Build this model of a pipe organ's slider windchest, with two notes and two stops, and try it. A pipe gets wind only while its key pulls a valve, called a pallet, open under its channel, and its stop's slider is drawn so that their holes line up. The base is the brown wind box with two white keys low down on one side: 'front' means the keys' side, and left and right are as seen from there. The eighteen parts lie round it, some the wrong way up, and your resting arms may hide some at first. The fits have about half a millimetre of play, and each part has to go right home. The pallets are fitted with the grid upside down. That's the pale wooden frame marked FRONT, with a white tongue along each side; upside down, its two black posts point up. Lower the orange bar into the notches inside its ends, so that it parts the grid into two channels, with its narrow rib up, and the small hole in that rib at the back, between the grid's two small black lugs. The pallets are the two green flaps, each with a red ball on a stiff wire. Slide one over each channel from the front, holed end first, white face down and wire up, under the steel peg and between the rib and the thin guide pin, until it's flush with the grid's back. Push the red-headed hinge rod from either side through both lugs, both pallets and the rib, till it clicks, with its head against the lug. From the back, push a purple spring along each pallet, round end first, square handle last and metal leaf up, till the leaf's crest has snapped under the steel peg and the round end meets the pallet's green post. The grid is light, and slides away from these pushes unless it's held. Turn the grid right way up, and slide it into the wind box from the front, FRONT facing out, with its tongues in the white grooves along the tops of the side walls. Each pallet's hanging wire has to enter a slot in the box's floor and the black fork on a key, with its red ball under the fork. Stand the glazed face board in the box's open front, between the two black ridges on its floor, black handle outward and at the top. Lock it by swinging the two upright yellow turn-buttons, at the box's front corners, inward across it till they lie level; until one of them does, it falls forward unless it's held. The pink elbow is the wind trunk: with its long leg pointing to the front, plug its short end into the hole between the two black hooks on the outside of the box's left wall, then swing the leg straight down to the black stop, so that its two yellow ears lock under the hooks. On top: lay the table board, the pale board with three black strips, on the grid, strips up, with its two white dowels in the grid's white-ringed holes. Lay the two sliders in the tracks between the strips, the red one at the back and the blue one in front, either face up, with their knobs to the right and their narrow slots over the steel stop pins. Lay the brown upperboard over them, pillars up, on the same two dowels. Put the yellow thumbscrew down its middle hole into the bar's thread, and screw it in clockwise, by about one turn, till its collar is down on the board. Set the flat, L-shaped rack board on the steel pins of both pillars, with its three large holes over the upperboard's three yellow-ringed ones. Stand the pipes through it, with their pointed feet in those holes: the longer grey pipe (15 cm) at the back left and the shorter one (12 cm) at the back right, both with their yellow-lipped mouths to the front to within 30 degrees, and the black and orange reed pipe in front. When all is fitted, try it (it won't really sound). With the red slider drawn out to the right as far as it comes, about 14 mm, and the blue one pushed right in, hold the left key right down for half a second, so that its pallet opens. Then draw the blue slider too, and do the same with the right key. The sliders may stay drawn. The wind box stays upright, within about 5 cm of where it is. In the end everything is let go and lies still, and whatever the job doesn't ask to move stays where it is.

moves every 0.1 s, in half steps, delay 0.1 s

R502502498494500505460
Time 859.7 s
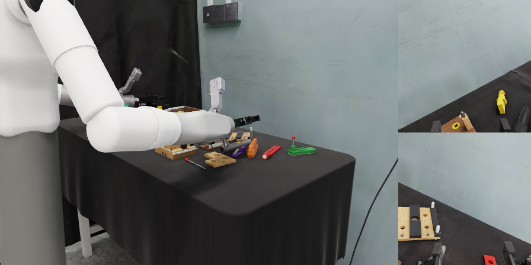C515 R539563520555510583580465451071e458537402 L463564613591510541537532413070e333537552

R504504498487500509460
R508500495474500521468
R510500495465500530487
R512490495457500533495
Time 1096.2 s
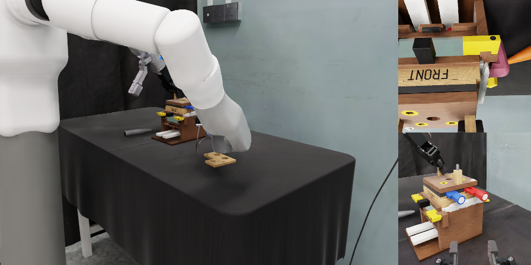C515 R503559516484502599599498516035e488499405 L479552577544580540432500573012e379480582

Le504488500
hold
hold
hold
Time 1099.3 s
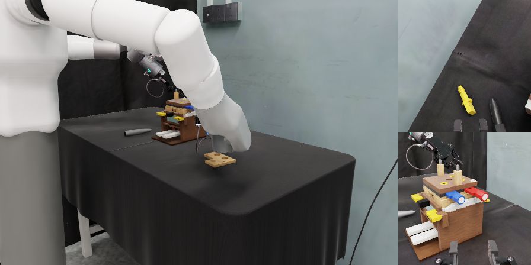C515 R503559516484502599599498516035e488499405 L483557607572569508478533408021e359503582

L511586531458456482500
L514578523466464485500
L518566514473472489500
L517546506481482492500
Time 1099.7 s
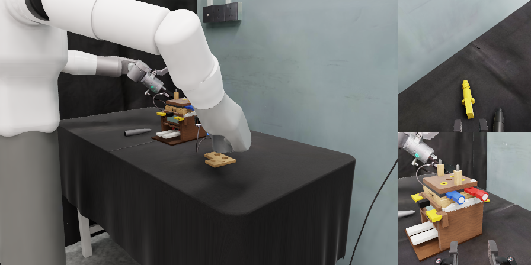C515 R503559516484502599599498516035e488499405 L486574613578561512511506401021e362515576

L515532505487488495500
L508514503494494497500
L504502502
hold
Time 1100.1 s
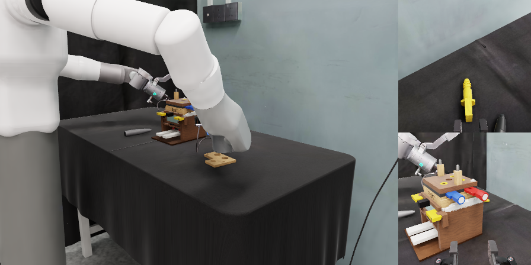C515 R503559516484502599599498516035e488499405 L488578613579560513516500401021e366518573

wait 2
L510512503
L518526502
L522532500
L520528502
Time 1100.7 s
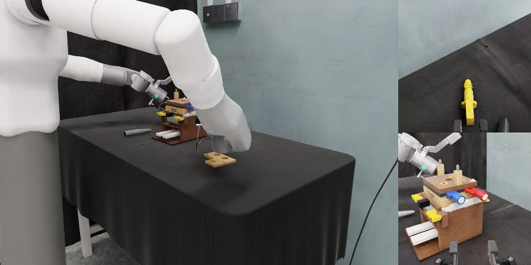C515 R503559516484502599599498516035e488499405 L490582614579560513516500401021e369518571

L516522502
L514518503
L512514503
L510512503
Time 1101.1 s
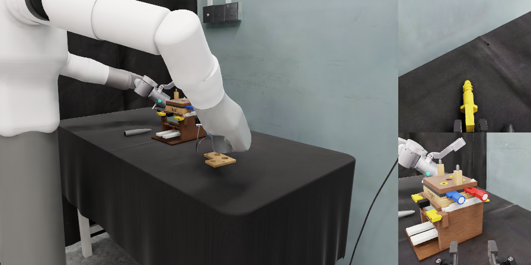C515 R503559516484502599599498516035e488499405 L493586614579560513516500401021e376518569

L506506501
L508506501
L508508501
L508506499
